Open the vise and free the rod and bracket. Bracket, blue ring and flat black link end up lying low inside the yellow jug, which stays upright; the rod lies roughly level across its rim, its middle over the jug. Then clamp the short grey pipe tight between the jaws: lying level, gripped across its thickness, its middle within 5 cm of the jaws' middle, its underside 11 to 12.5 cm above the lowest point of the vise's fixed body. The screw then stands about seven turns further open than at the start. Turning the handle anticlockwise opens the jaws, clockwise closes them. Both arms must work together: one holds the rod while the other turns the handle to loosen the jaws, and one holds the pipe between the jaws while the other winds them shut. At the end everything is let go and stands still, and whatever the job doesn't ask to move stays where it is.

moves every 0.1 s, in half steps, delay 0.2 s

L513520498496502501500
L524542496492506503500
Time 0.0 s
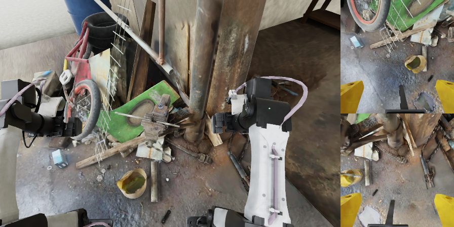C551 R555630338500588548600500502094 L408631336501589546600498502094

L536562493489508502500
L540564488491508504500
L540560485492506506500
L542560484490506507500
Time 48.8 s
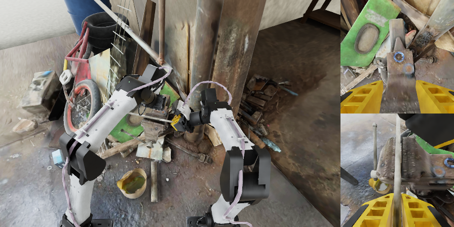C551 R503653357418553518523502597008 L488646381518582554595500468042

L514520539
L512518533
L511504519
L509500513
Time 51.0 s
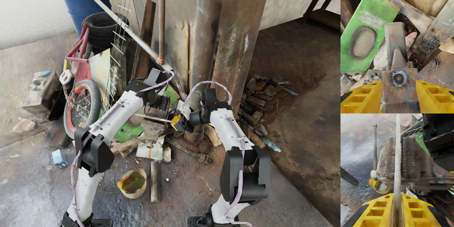C551 R503653357418553518523502597008 L491656390520582553594500465042

L500490500
L500490500
L500490500
L500490500
L500490500
L500490500
L500490500
L500490500
L500490500
L500490500
L500490500
L500490500
L500490500
L502508503
L503526508504500499500
L501536504
L495526496
L495508496
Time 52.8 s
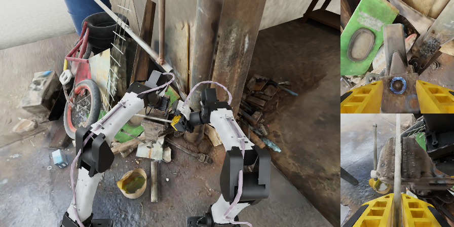C551 R503653357418553518523502597008 L492659392521581555594500465042

L494518494
L494518494
L493518493
L493518493
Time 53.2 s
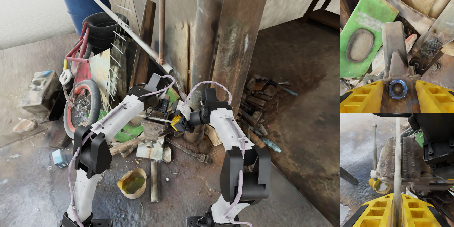C551 R503653357418553518523502597008 L492662392521580556594500465042

L493518493
L493518493
L493518493495500503500
L493518493495500503460
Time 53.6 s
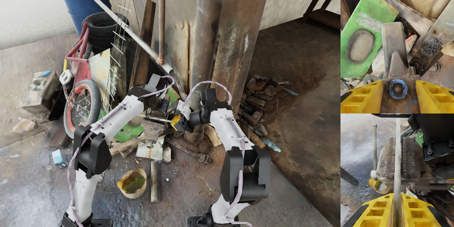C551 R503653357418553518523502597008 L492662392522579557594500465042

L494518494495500503460
L500516493494500502478
L500516493494500502478
L500516493494500502478
